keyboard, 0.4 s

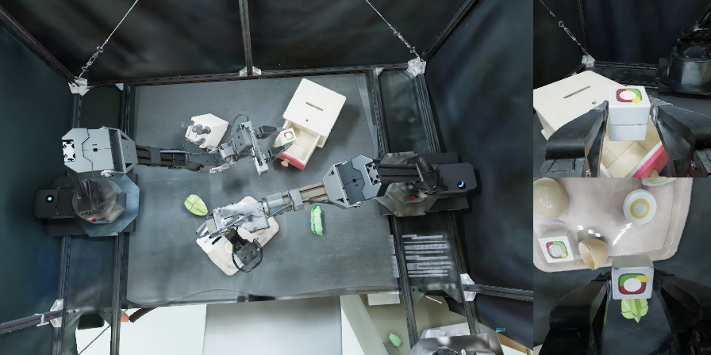R -124 929 79, -9 100 -2, -74 -8 -67, 36. L 53 863 329, 94 0 33, 33 -1 -94, 37. Camera 1030, 0 97 24, 100 0 0

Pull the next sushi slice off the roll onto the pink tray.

R> a7 f48 s5 j1 x16 L> x17
